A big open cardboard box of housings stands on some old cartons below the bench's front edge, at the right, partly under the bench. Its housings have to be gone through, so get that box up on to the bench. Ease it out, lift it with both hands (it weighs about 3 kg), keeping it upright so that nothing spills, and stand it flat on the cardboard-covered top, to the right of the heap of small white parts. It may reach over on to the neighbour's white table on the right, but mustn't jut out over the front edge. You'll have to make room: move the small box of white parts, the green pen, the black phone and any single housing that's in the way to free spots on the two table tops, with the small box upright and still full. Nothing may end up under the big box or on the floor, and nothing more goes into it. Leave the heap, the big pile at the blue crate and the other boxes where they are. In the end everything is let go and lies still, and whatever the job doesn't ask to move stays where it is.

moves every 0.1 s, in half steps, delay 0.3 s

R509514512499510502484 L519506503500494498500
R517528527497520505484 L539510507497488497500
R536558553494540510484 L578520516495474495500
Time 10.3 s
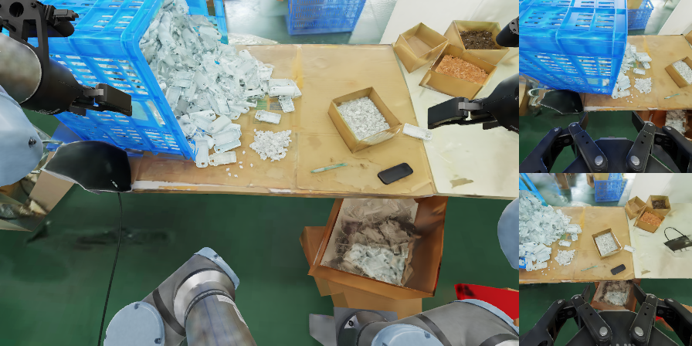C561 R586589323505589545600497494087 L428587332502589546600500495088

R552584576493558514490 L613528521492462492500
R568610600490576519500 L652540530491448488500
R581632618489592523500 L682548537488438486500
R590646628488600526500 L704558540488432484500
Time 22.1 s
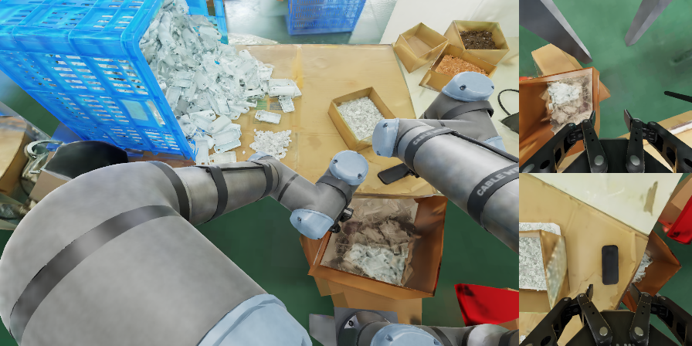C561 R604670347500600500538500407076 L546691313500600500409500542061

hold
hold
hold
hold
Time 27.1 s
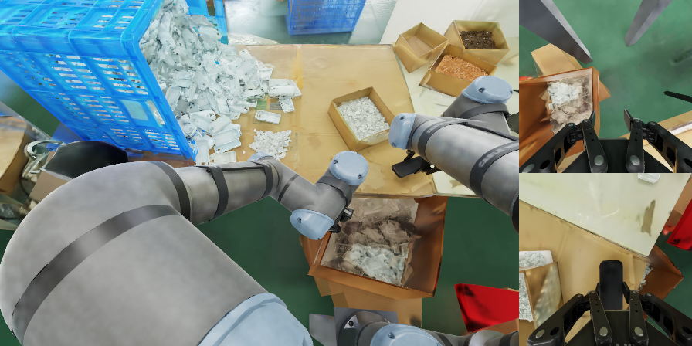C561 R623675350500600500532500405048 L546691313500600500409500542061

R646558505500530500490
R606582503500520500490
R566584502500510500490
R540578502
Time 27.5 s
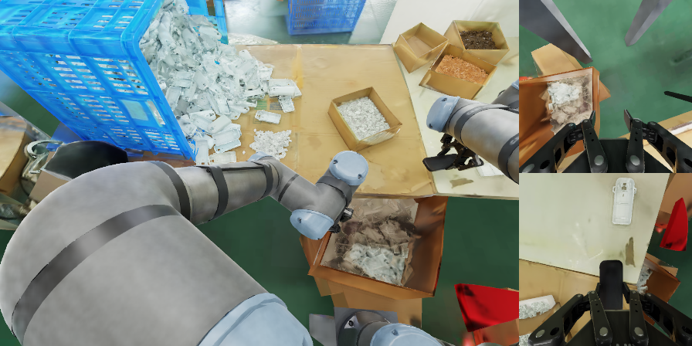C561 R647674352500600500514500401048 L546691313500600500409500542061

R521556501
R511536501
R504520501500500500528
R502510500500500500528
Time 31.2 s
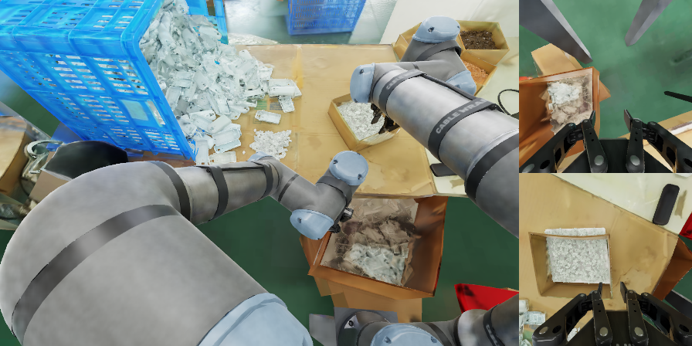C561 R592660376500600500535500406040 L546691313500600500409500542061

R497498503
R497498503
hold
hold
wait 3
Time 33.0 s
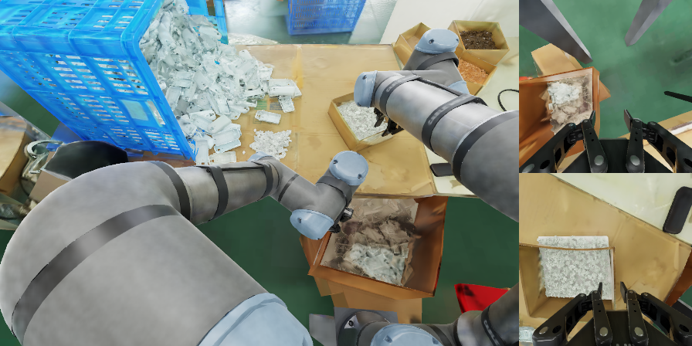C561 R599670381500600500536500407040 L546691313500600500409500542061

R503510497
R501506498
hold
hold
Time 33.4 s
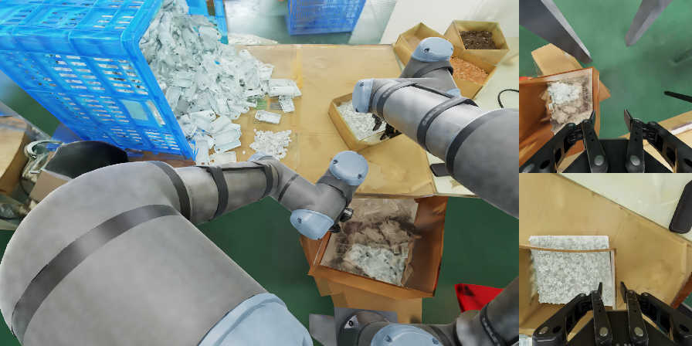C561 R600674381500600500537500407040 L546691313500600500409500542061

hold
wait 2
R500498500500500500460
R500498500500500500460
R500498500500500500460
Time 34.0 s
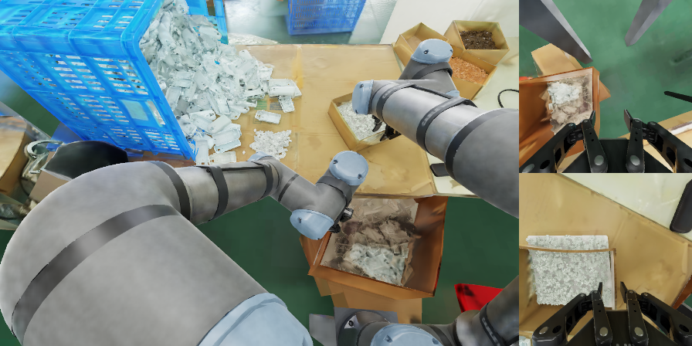C561 R600675380500600500536500407040 L546691313500600500409500542061

hold
R500498502500500500473
R500498502500500500488
hold
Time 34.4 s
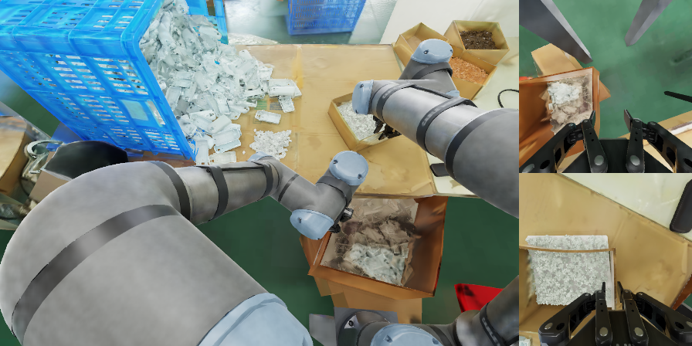C561 R600675380500600500536500407020 L546691313500600500409500542061

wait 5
R506482499
R510464498
R538438495500502500496
R562416491502504500496
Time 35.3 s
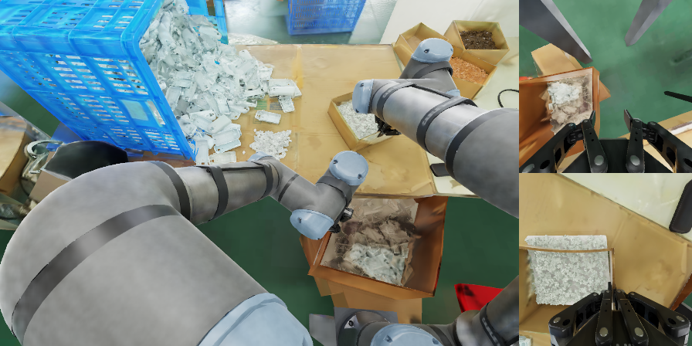C561 R600675380500600500536500407004 L546691313500600500409500542061

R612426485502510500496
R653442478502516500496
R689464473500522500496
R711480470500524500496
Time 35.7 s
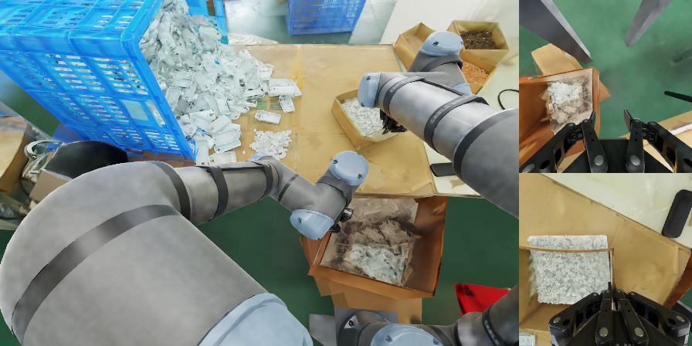C561 R604669380500600500536500407004 L546691313500600500409500542061

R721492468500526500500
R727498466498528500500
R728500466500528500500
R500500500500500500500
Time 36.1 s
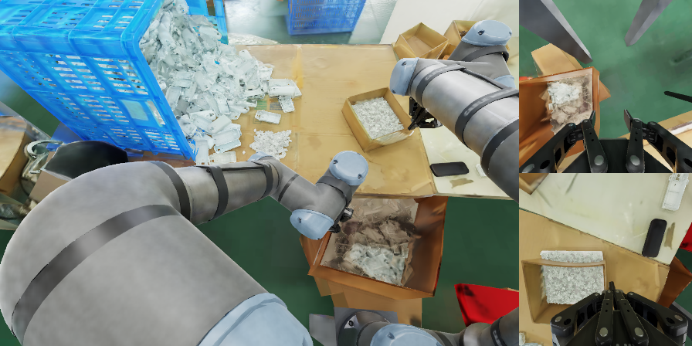C561 R624663378500600501528501404000 L546691313500600500409500542061

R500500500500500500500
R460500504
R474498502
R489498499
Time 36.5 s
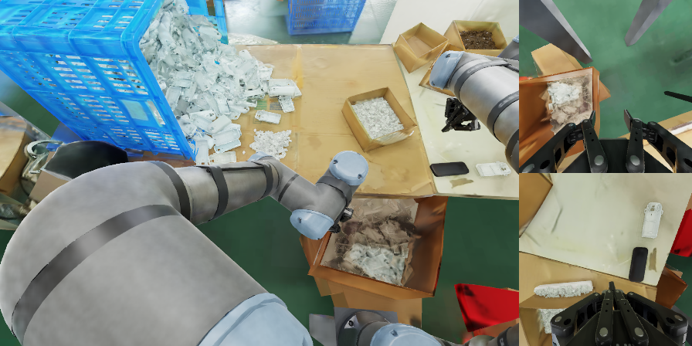C561 R646663375500600501520501402000 L546691313500600500409500542061

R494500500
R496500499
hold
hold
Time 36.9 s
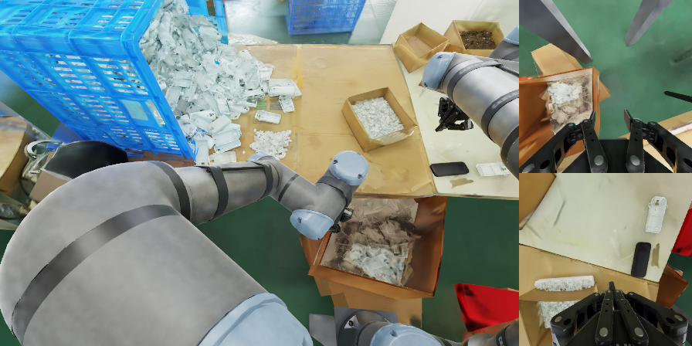C561 R642663376500600501521501402000 L546691313500600500409500542061

R479498499500498500540
R463496501500498500540
R430492501500496500540
R402488504500494500540
R367484504498492500527
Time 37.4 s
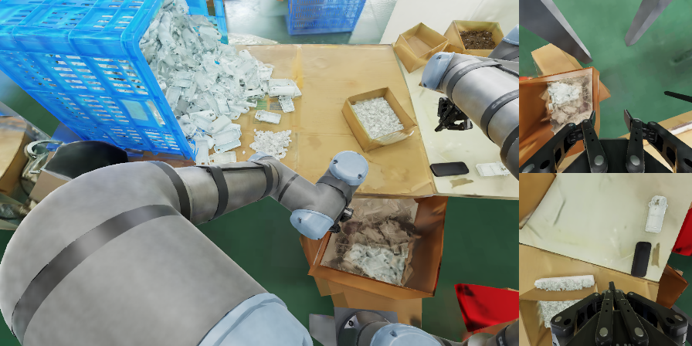C561 R641663376500600501522501402000 L546691313500600500409500542061

R339482507498490500513
R333482507498490500500
R334482504498490500500
R360484502500492500500
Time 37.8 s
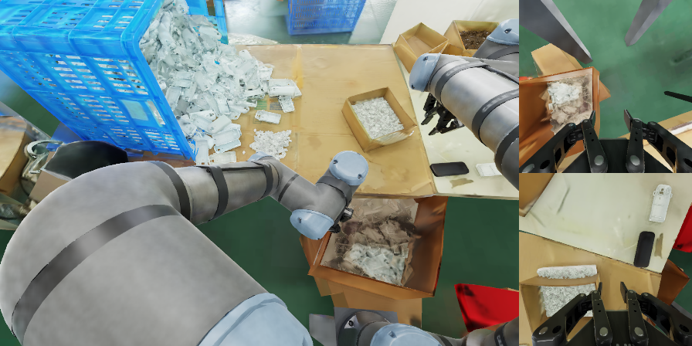C561 R630662376500600501524501403040 L546691313500600500409500542061

R383486502500494500500
R422492501
R451494500
R473498500
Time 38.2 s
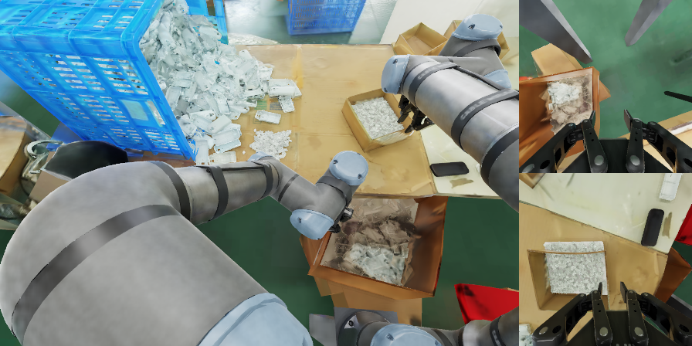C561 R611659377500600500528500404040 L546691313500600500409500542061

R487498499
R494500500
hold
hold
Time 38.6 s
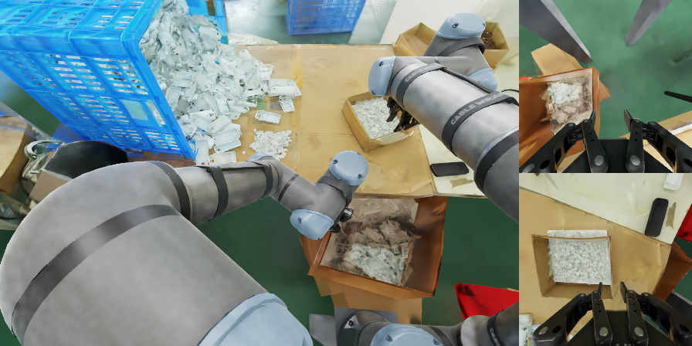C561 R604659377500600500529500404040 L546691313500600500409500542061

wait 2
R516510504500498500500
R531520509
R546542511500496500500
R557564515500494500500
R547578513
R533586508
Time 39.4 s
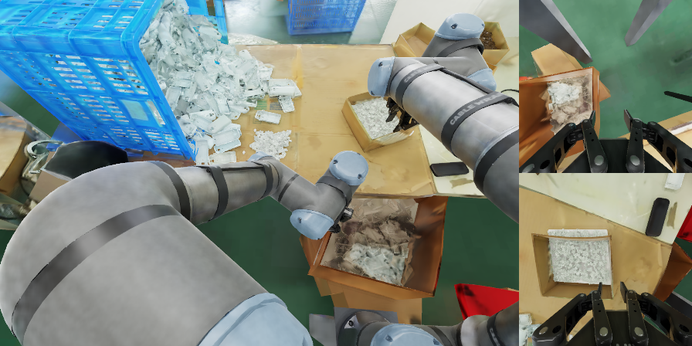C561 R604659378500600500529500404040 L546691313500600500409500542061

R520580505
R513570501
R506550500
R504532499
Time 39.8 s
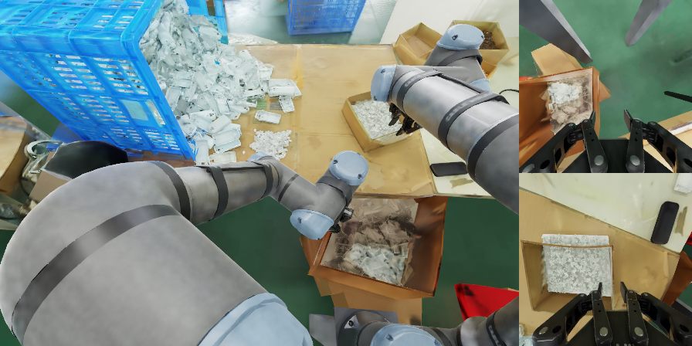C561 R610667379500600501531501405040 L546691313500600500409500542061

R504520499
R503512497
R503508497
R503506497
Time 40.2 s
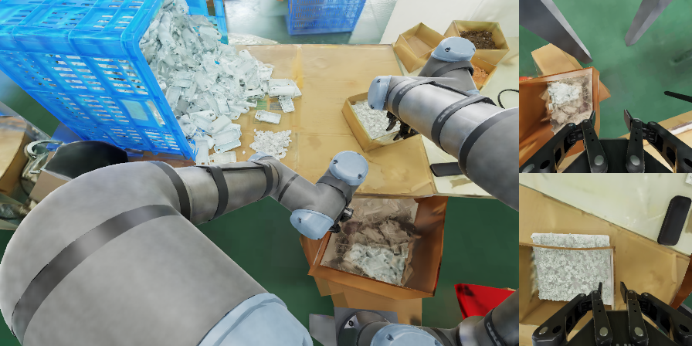C561 R610674380500600501532501405040 L546691313500600500409500542061

R501504498
R502504500
R502504500
R502504500
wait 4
R500500500500502500460
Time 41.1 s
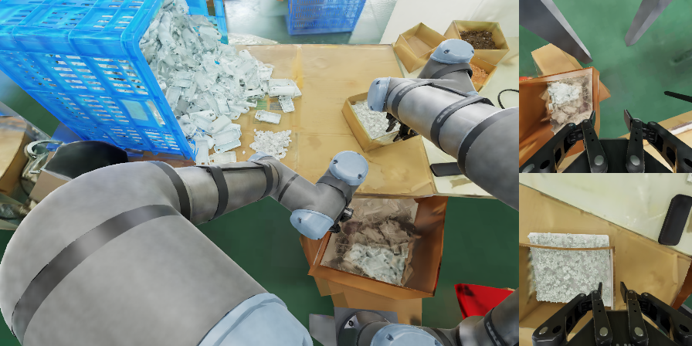C561 R611675379500600500532500405040 L546691313500600500409500542061

R500500500500502500460
R500500500500500500460
hold
R500500500500500500473
R500498500500500500488
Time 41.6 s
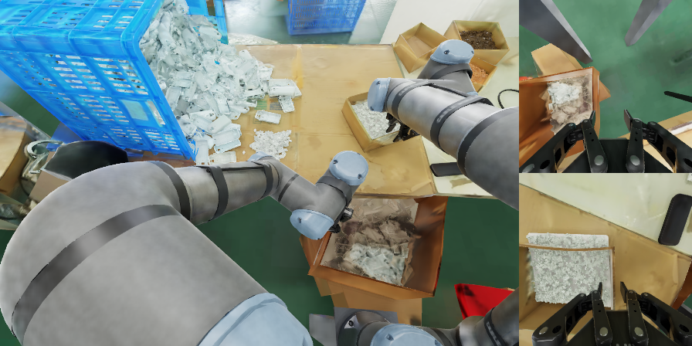C561 R611675379500600500531500405034 L546691313500600500409500542061

R500498500
hold
R504480501
R510460500
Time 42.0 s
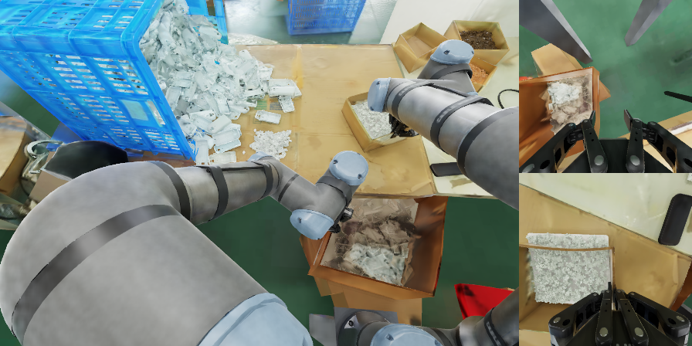C561 R611675379500600500531500405004 L546691313500600500409500542061

R538434497500502500496
R566412492500504500496
R618422485500512500496
R660440479500516500496
R696462474502522500496
R715478471502524500496
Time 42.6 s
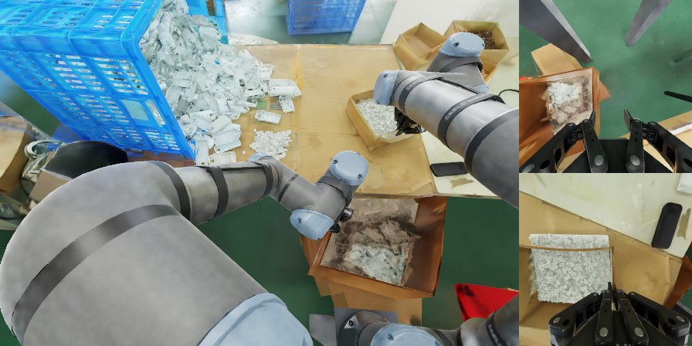C561 R615669379500600499531499405004 L546691313500600500409500542061

R727490468500526500496
R733494467500526500496
R721504468500524500496
R709512469500522500496
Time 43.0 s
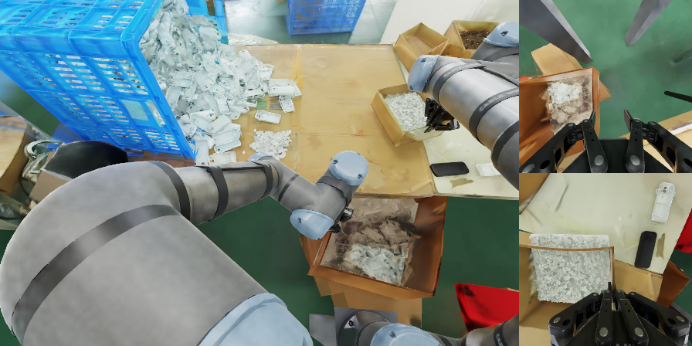C561 R636664376500600500523500403004 L546691313500600500409500542061

R664536473500516498496
R625558479500512498496
R581564486500506498496
R550564494
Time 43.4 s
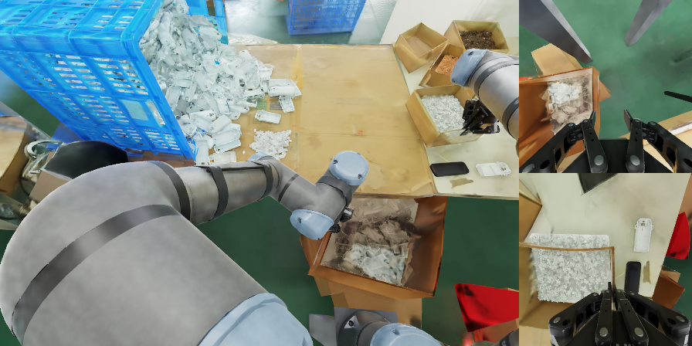C561 R663664372499600500513500401004 L546691313500600500409500542061

R526546498
R515530500
R506518500502500500526
R502512500500500500526
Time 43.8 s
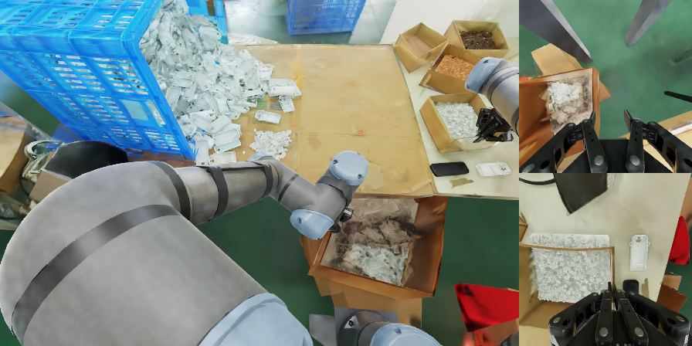C561 R674671370500600499509499400004 L546691313500600500409500542061

R500506500500500500526
R500504500500500500526
R500502500500500500514
hold
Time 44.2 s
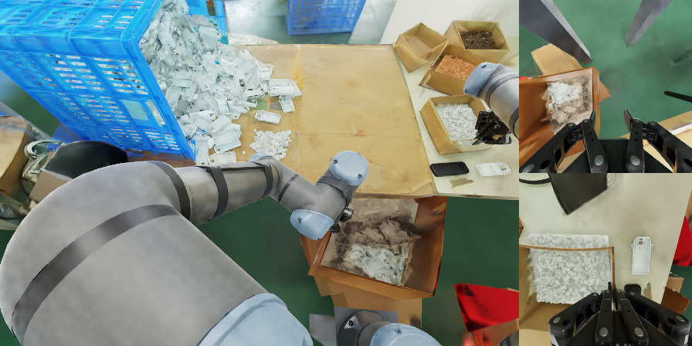C561 R676674370500600500509500400010 L546691313500600500409500542061

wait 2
R491482498 L513514501
R487462497 L525528502
R474424486 L552556503
R463388476502498500500 L575580504500502500500
R462398421506482492500 L592598506
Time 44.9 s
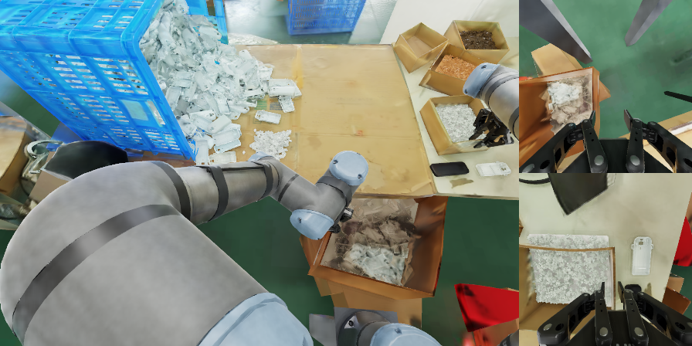C561 R676674370500600500509500400030 L546691313500600500409500542061

R465418369513466484500 L604610505500504500500
R472448321515452478500 L594602505
R479474291518444473500 L583590504
R483496273519440470500 L558564502
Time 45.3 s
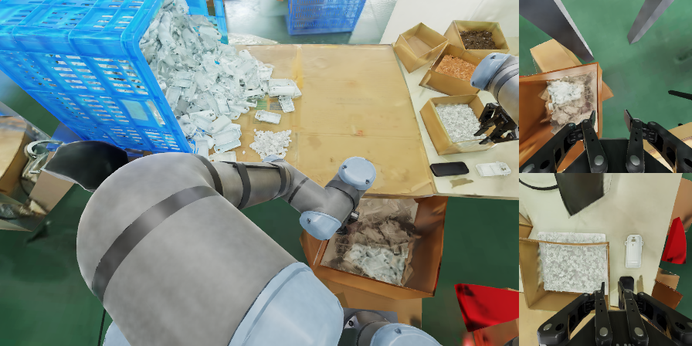C561 R672664366501600500511500401030 L554700314500600500410500543061

R485510265521438470500 L537540501
R483546273523434468530 L521522501
R481576284524428465530 L510512500
R477626326524426463530 L504506501
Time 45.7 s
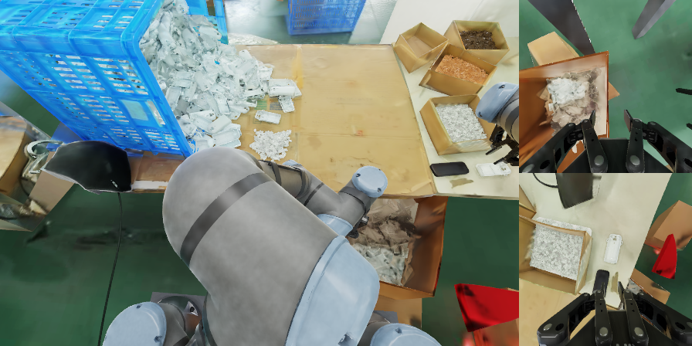C561 R670660343510599509532505406030 L564710314500600500410500544061

R474662362526426463530
R473692410524430463517
R473712443522432466500
R473708466519440468500
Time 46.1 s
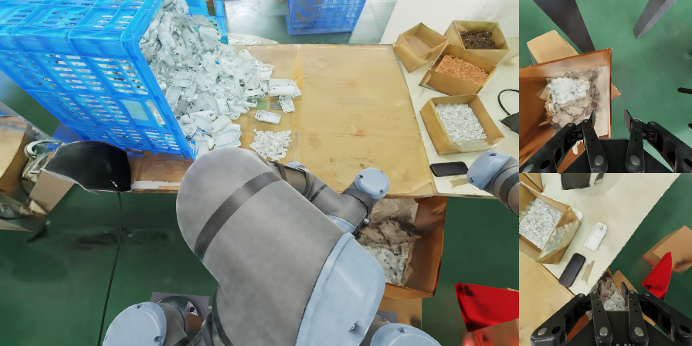C561 R668669319518596523559508420050 L565712314500600500410500544061

R474700478518444473500
R478666485515454478500
R481636490512464483500
R488592493507476488500
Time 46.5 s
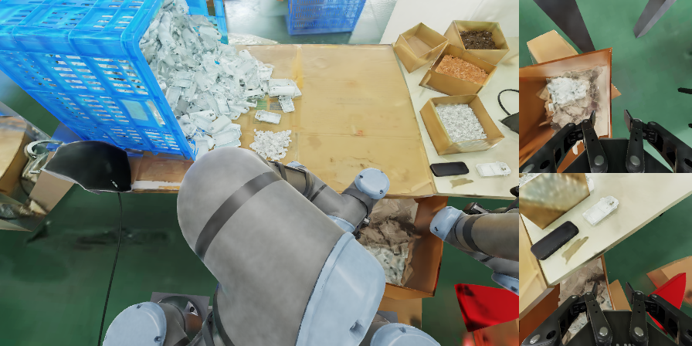C561 R666694311523590538580505440060 L565712314500600500410500544061

R491558496504486493500
R495530497503492495500
R498514500
R500506500
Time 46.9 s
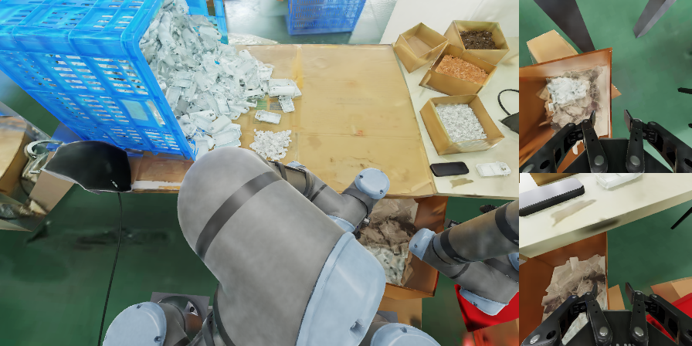C561 R663711309523586546589501454060 L565712314500600500410500544061

hold
hold
hold
hold
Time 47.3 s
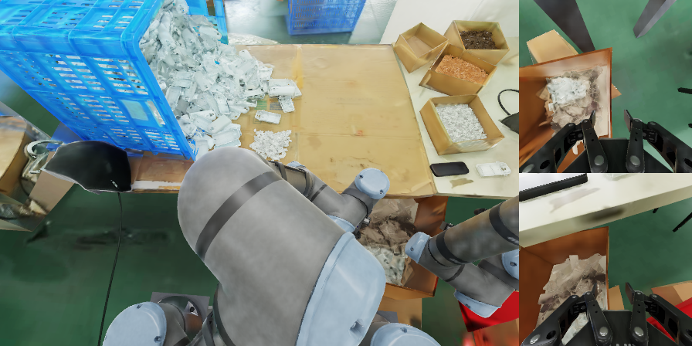C561 R663714309523585547590500456060 L565712314500600500410500544061

hold
R504514509 L499516504
R506528517504500499500 L500534510
R513556534507500496500 L501568520500502500500
R518578547509502496500 L499596529
R523596560509500496500 L500618525
R527606566505500497500 L499634519
